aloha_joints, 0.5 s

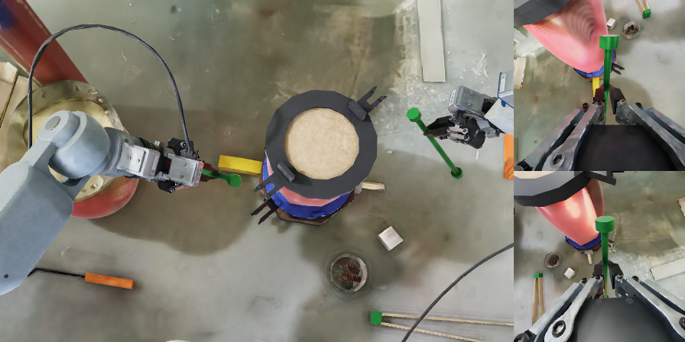R joints -17 45 -29 65 12 -9 -69, 504 -210 223, -1 54 -84, 100 -8 -6, 10. L joints 66 -45 -13 -98 13 -2 62, 359 162 197, 15 -61 -77, -97 7 -24, 10. Camera 133 39 1247, 23 4 -97, 18 -98 0
[1.159, -0.784, -0.222, -1.716, 0.235, -0.043, 1.081, 0.10, -0.299, 0.781, -0.504, 1.143, 0.209, -0.152, -1.208, 0.10]

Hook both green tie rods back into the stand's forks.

[1.404, -0.804, -0.381, -1.761, -0.014, -0.134, 0.998, 0.00, -0.354, 0.880, -0.403, 0.937, 0.382, 0.126, -1.213, 0.00]
